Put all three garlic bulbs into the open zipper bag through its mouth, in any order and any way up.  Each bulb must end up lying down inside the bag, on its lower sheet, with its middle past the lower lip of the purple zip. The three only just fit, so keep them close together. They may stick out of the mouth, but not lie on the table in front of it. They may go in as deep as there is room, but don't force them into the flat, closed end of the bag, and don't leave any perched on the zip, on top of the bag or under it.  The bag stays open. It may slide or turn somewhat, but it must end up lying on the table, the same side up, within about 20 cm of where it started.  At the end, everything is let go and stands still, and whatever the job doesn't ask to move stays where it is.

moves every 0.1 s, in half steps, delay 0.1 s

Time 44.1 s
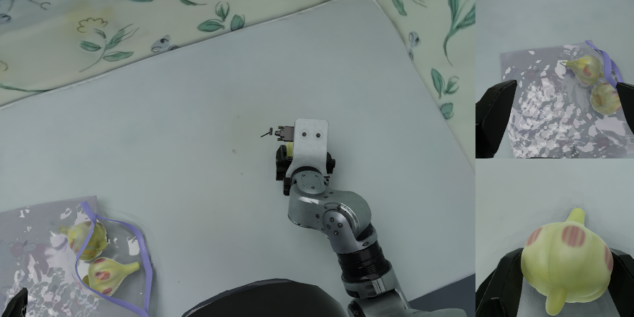C571 R526674313507569572600499491055e546648245 L424638254502560580600494502082e444635196

R497414486527500498494
R497400481536500498494
R495398481536498498504
R498434488524498499500
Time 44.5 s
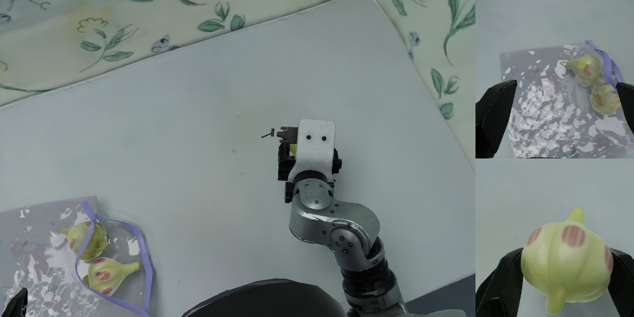C571 R526658311508555583600500491055e546648243 L424638254502560580600494502082e444635196

R501470494512498498500
R502498496
hold
hold
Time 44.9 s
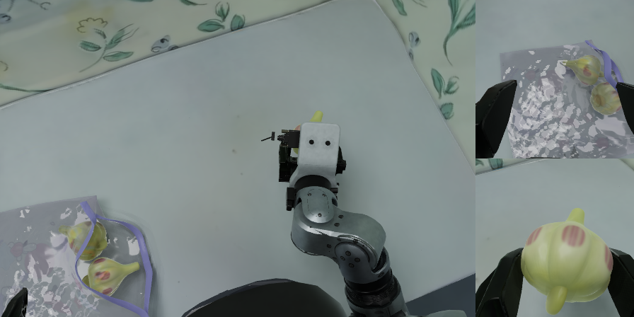C571 R526654311508550586600500491055e547648243 L424638254502560580600494502082e444635196

hold
hold
hold
hold
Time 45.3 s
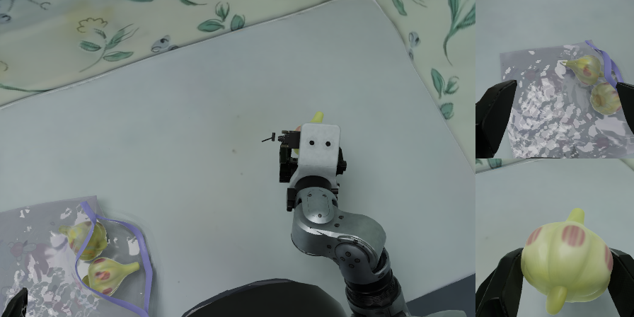C571 R526654311508550586600499491055e547648243 L424638254502560580600494502082e444635196

R491496501499498502500e496500505
R465490505504488506500e495498511
R426480510508470512500e495496522
R386472508511454515500e495494533
R354460500514440519500e492490544
R326454480515426522500e491486553
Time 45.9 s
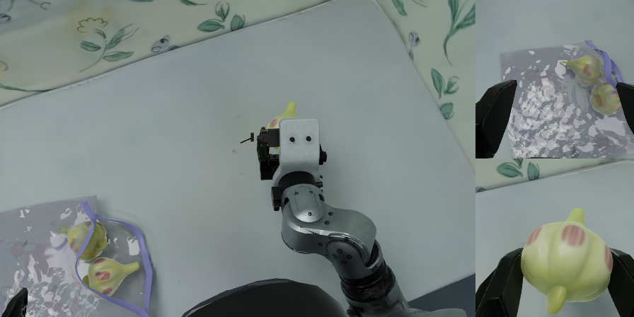C571 R509649312483543589599507515055e546647248 L424638254502560580600494502082e444635196

R312452456515416520500e491480557
R309454429516408518500e488474562
R317464404515404511500e488468564
R335480381513402506500e487462566
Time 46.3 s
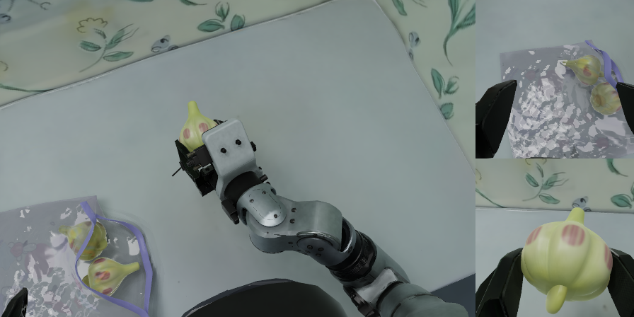C571 R476639302434529569574511566055e544642259 L424638254502560580600494502082e444635196

R362498369512402498500e485454565
R394518365510406491500e487448562
R426534373509410484500e486444559
R458548390507418479500e487438555
